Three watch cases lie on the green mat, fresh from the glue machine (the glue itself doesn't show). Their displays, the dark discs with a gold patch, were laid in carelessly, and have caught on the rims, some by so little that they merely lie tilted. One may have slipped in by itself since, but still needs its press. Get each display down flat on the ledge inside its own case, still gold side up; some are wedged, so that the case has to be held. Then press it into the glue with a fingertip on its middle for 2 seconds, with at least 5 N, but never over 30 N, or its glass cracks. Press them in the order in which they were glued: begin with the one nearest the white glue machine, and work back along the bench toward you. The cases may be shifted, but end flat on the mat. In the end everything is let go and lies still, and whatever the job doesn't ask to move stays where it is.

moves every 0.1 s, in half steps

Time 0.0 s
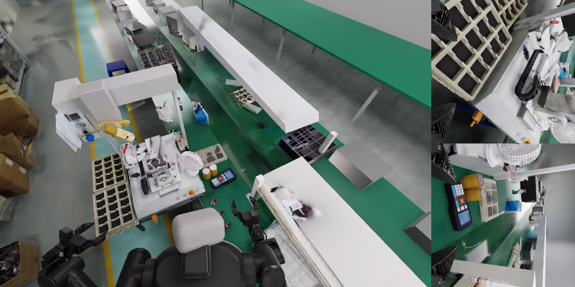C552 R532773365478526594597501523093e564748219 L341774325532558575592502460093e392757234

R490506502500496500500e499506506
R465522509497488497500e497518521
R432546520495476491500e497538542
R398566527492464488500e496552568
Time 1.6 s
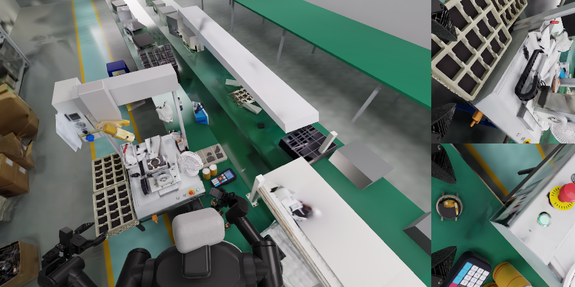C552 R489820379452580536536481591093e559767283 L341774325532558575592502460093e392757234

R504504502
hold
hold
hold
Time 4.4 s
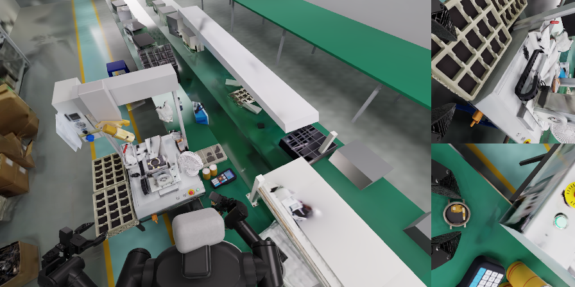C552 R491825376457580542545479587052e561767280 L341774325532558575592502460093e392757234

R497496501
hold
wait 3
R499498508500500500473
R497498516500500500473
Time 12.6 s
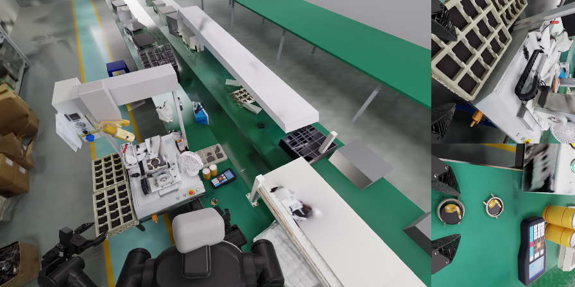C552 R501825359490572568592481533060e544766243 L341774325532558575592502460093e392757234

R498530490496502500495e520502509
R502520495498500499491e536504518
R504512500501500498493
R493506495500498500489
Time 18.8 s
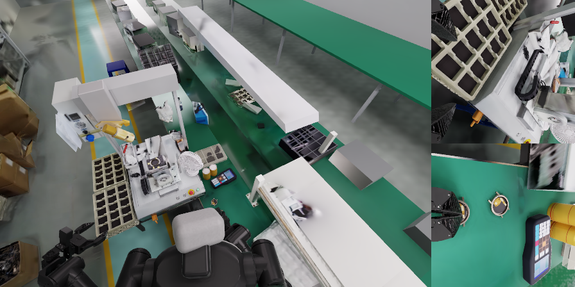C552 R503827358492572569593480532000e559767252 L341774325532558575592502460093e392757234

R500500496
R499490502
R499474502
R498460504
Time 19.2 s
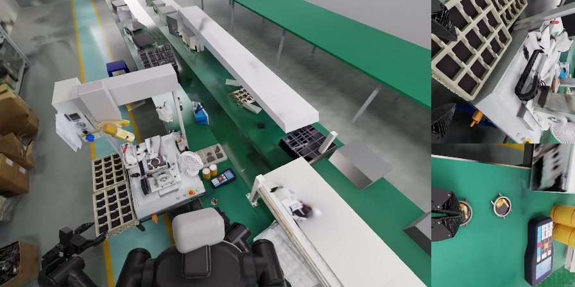C552 R503826357493574567592479533000e559767252 L341774325532558575592502460093e392757234

R510460483500496500532
R522470455495492498532e543484482
R521484461495494498527
R520488470498494499540
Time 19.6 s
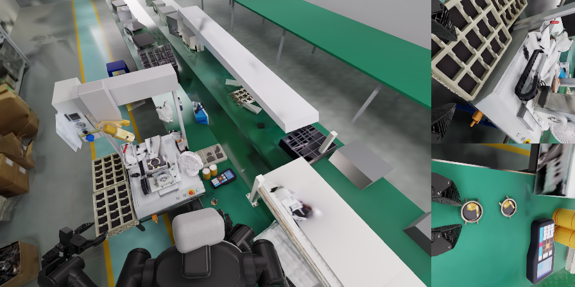C552 R506821350491576564590479538033e564765250 L341774325532558575592502460093e392757234

R518494464496494500537
R520500461494494499528
R515496472496494498513
R513496480
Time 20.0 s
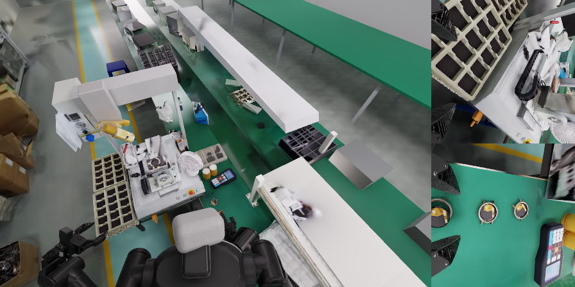C552 R509822343489579560588480543065e570762247 L341774325532558575592502460093e392757234

R507498484498496499500
R506500487
R507498490
R507498490499498502500
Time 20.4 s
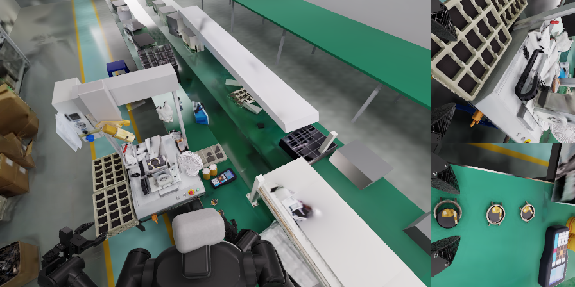C552 R510823339488580559587480545065e572760245 L341774325532558575592502460093e392757234

R506498492
R507496494500498500500
R502496495
R500496500
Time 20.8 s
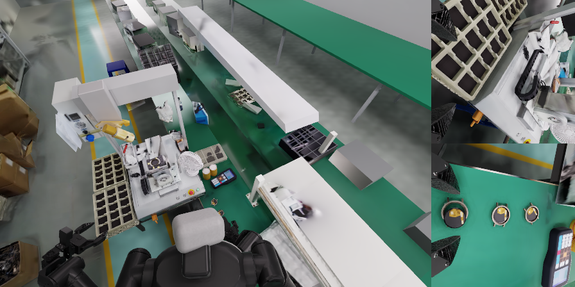C552 R512824337487581558587481546065e574759244 L341774325532558575592502460093e392757234

R499494502
R498494504
R498494504
R499494506
R499494506
R500494504
R500496504
hold
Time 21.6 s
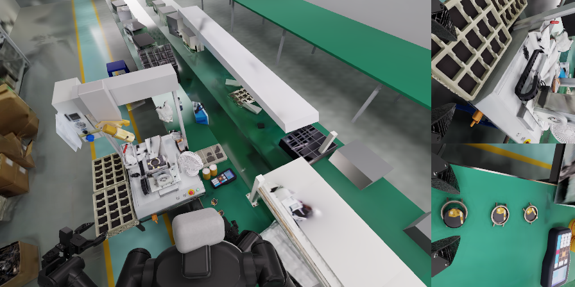C552 R511823338487580558587481546065e574759244 L341774325532558575592502460093e392757234

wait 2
R503512499497502503500
R503526499496506505500
R503530497497504503495
R501528492497502501495
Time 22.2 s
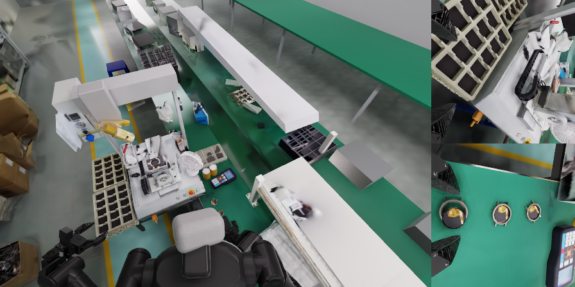C552 R512826338486581558588483544064e574759244 L341774325532558575592502460093e392757234

R502518495498500499490
R500514491498500499492
R495506491502500496485
R492504488503498493488
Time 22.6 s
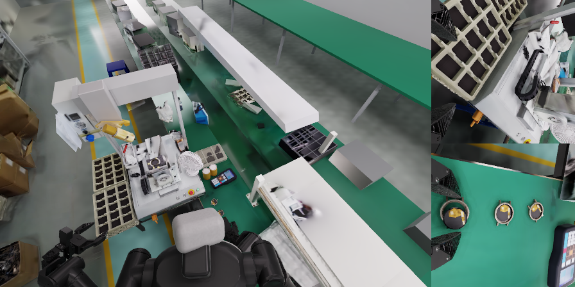C552 R512828338488580559588481544051e574759243 L341774325532558575592502460093e392757234

R489502484501498492482
R487502485501500492487
R490502489501500494492
R492504492
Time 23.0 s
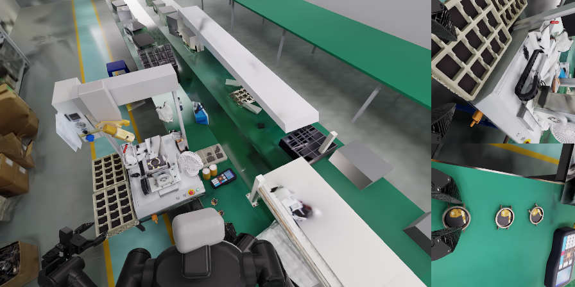C552 R511827337492580560587476543037e572759243 L341774325532558575592502460093e392757234

R501500498499500502507
R503494499498500504507
R506486501497500503516
R507480503497500503512
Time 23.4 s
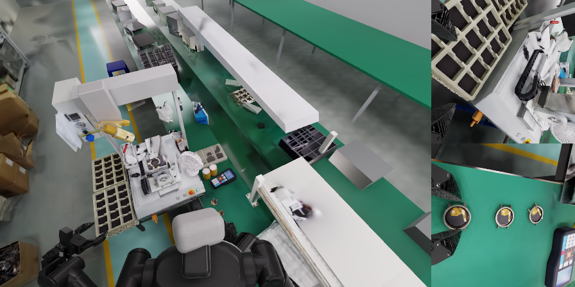C552 R511826337490580559587478544047e573759243 L341774325532558575592502460093e392757234

R505484504498500504509
R501492503
hold
R499502497
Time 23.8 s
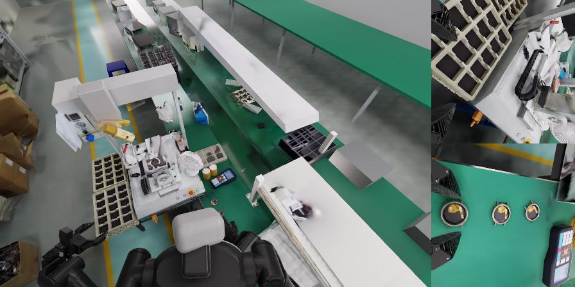C552 R512824337489580559588480544053e573759243 L341774325532558575592502460093e392757234

R499502497
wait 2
R502500505500500500472
R504500515500500500472
R504504515501500498460
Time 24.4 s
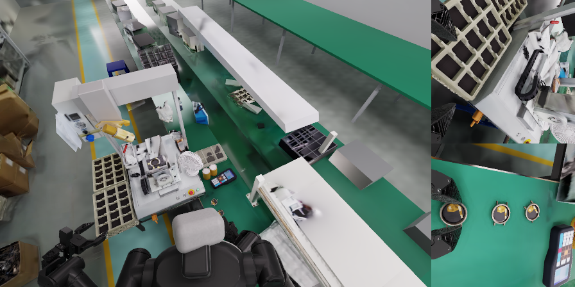C552 R512824338489580558587480544029e573759244 L341774325532558575592502460093e392757234

R503510508501500498466
R501512498500500500476
R501510494500500500491
R502510490
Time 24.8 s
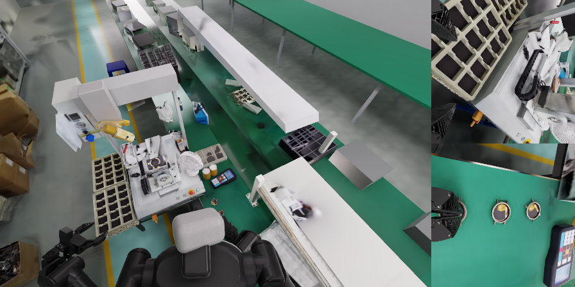C552 R512826339489580559587480544000e573759244 L341774325532558575592502460093e392757234

R502510490
R502510490
R502510490
R503512488
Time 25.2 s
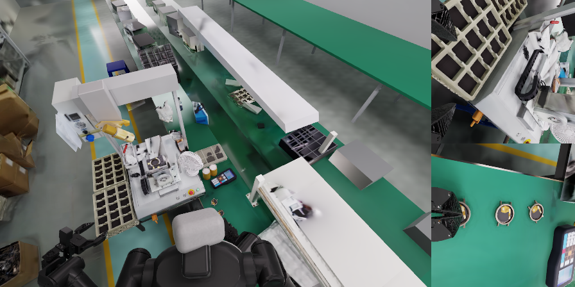C552 R512827337489580559588480544000e574758243 L341774325532558575592502460093e392757234

R505512489
R504510491
R504510491
R502510490
R502510490
R503510493
R503510493
R503508493
R503508493
R503508493
R503508493
R503508493
R503508493
R503508493
R503508493
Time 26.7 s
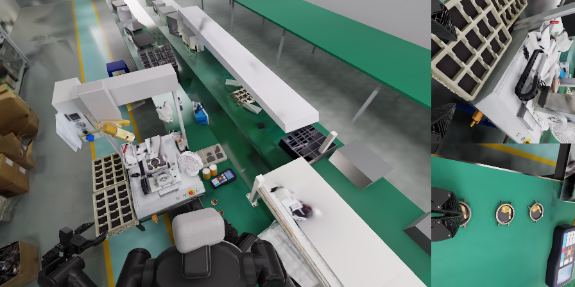C552 R512827337489579560588479544000e575758242 L341774325532558575592502460093e392757234

R503508493
R503508493
R503508493
R503508493
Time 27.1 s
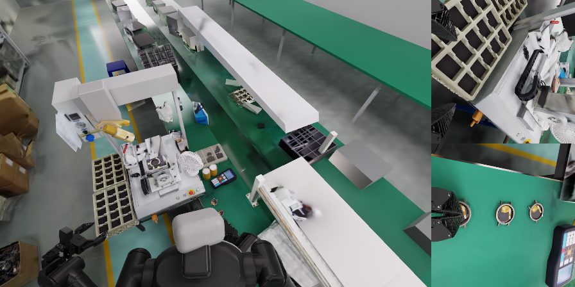C552 R512827337489579560588479544000e575758242 L341774325532558575592502460093e392757234

R503508493
R503508493
R503508493
R503508493
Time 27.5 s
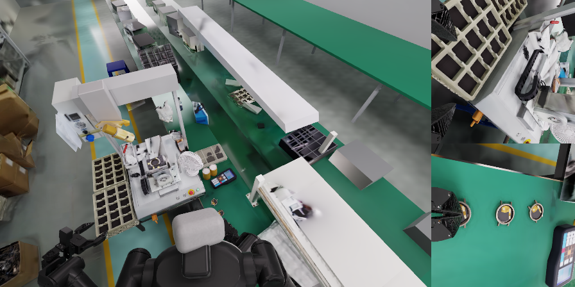C552 R512827337489579560588479544000e575758242 L341774325532558575592502460093e392757234

R503508493
R503508493
R503508493
R503508493
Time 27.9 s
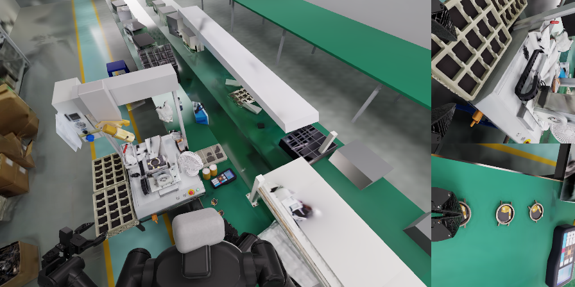C552 R512827337489579560588479544000e575758242 L341774325532558575592502460093e392757234

R503508493
R503508493
R501498498
R500488504
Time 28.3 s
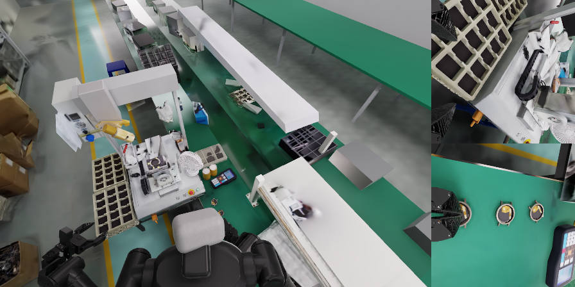C552 R513827337489580559587479544000e575758243 L341774325532558575592502460093e392757234

R500474504
R499460508
R496424514516498509540
R496398514527496514540
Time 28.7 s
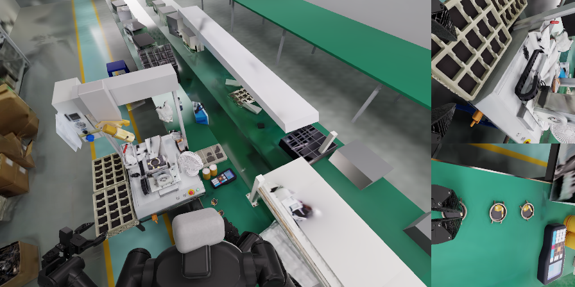C552 R512817337486577562587480544015e576757242 L341774325532558575592502460093e392757234

R501414503524496511540
R500436500518496508540
R499466502509498504540
R501484503504500502540
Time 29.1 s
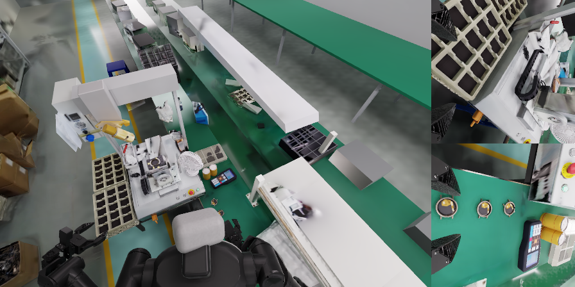C552 R513808337482570569587479544067e584750237 L341774325532558575592502460093e392757234

R499492506502500501532
R497490507503500503519
R497490507503500503509
R499492506
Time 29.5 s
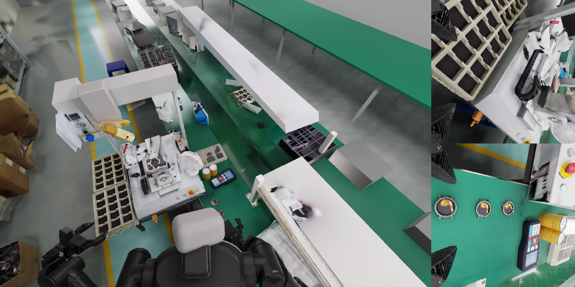C552 R513807337481570569587480544092e584749237 L341774325532558575592502460093e392757234

R498494504
R498496504
hold
hold
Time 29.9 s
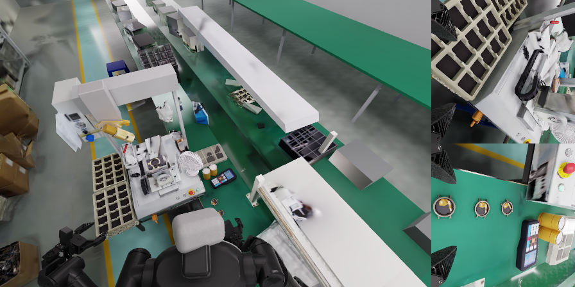C552 R512807338481569570587480544092e584749237 L341774325532558575592502460093e392757234

hold
hold
hold
hold
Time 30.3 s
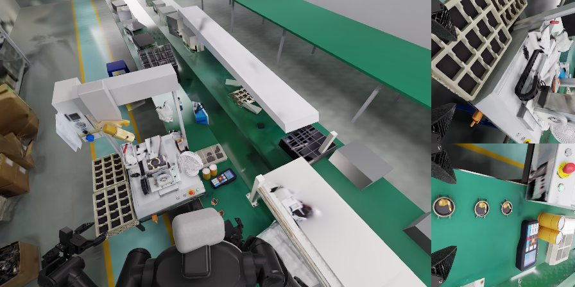C552 R512807338481569570587480544092e584749237 L341774325532558575592502460093e392757234

hold
hold
hold
hold
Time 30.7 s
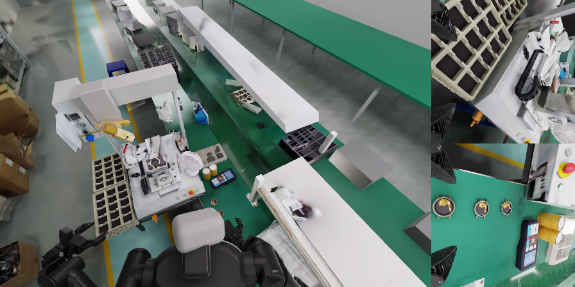C552 R512807338481569570587480544092e584749237 L341774325532558575592502460093e392757234

hold
hold
hold
hold
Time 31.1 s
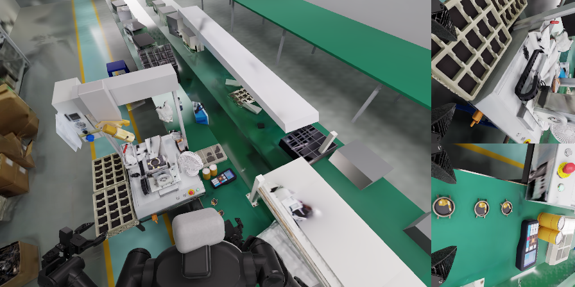C552 R512807338481569570587480544092e584749237 L341774325532558575592502460093e392757234

done
